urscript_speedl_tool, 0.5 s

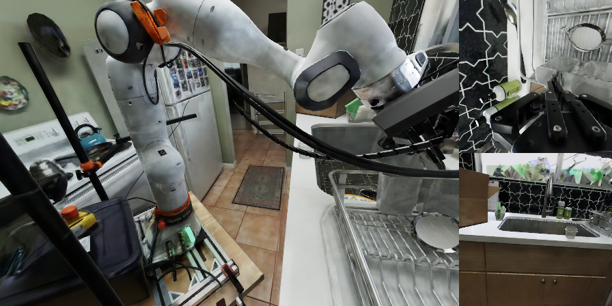R 398 220 337, 60 79 -15, -76 62 20, 8. Camera 410, -5 44 90, 99 13 0

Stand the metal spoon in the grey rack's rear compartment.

speedl(in_tool([0.000, -0.001, -0.002, 0.00, -0.01, 0.01]), a=5)
rq_move(255)
